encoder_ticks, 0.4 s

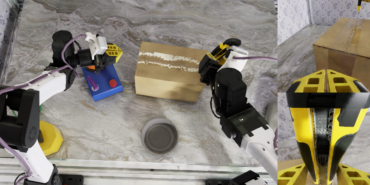R joints 26 67 44 0 23 29, 367 -201 242, 94 2 -35, -10 -94 -32, 35. L joints -9 109 58 33 65 18, 421 95 170, 28 -95 -14, -96 -28 0, 0. Camera -3 -5 935, 35 3 -94, 4 -100 -2
2341,2807,2549,2053,2311,2376,35,1943,3294,2708,2418,2784,2251,0

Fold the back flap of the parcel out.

2356,2944,2795,1755,2290,2427,0,1943,3294,2708,2418,2784,2251,0
